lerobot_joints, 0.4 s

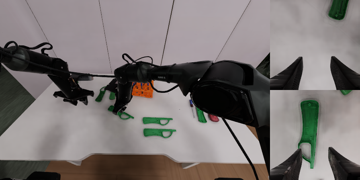R joints 47 133 -105 -1 58 -17, 320 66 60, 6 12 -99, 92 -39 1, 45. L joints -7 100 -55 3 42 -12, 320 275 90, 11 2 -99, 7 -100 -1, 44. Camera 22 2 479, 71 1 -70, 2 -100 1
{"right_j1.pos": 47.3, "right_j2.pos": 132.8, "right_j3.pos": -104.6, "right_j4.pos": -0.7, "right_j5.pos": 57.6, "right_j6.pos": -16.6, "right_grip.pos": 45, "left_j1.pos": -6.8, "left_j2.pos": 100.1, "left_j3.pos": -55.0, "left_j4.pos": 3.3, "left_j5.pos": 41.9, "left_j6.pos": -12.4, "left_grip.pos": 44}

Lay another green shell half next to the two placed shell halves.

{"right_j1.pos": 49.3, "right_j2.pos": 140.6, "right_j3.pos": -118.3, "right_j4.pos": -1.0, "right_j5.pos": 63.3, "right_j6.pos": -7.7, "right_grip.pos": 45, "left_j1.pos": 10.2, "left_j2.pos": 100.2, "left_j3.pos": -55.5, "left_j4.pos": -5.7, "left_j5.pos": 42.7, "left_j6.pos": 36.8, "left_grip.pos": 45}
